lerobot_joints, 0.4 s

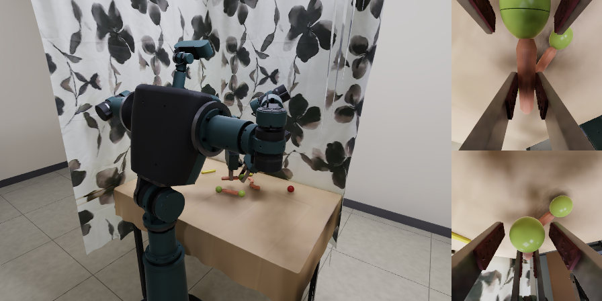R joints 15 121 58 37 61 78 43, 396 -11 77, -36 33 -87, -67 -74 0, 49. L joints -126 -128 143 -80 6 123 -17, 353 26 84, -1 1 -100, -67 -74 0, 17. Camera -573 -728 656, 72 61 -34, 65 -76 0
{"right_j1.pos": 15.1, "right_j2.pos": 120.6, "right_j3.pos": 58.4, "right_j4.pos": 36.6, "right_j5.pos": 60.6, "right_j6.pos": 77.6, "right_j7.pos": 42.9, "right_grip.pos": 57, "left_j1.pos": -125.9, "left_j2.pos": -128.2, "left_j3.pos": 143.5, "left_j4.pos": -80.4, "left_j5.pos": 5.9, "left_j6.pos": 122.9, "left_j7.pos": -16.8, "left_grip.pos": 19}

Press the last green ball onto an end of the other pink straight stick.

{"right_j1.pos": 20.5, "right_j2.pos": 119.0, "right_j3.pos": 58.6, "right_j4.pos": 37.0, "right_j5.pos": 60.2, "right_j6.pos": 83.0, "right_j7.pos": 43.1, "right_grip.pos": 58, "left_j1.pos": -126.3, "left_j2.pos": -128.2, "left_j3.pos": 143.5, "left_j4.pos": -80.5, "left_j5.pos": 6.0, "left_j6.pos": 122.6, "left_j7.pos": -16.7, "left_grip.pos": 2}
